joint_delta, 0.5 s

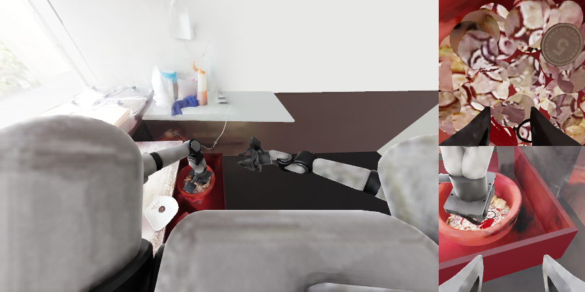R joints -19 64 -48 -119 31 0 -30, 437 -40 42, 24 87 -42, 97 -26 1, 45. L joints -33 35 -54 -87 -94 -70 -45, 413 161 -126, -2 13 -99, 44 89 11, 30. Torso joints 694. Base. Camera 64 58 513, 70 0 -71, 0 -100 0

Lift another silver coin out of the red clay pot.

R500500500500500500500501 L502494500510486506514501 B500500500
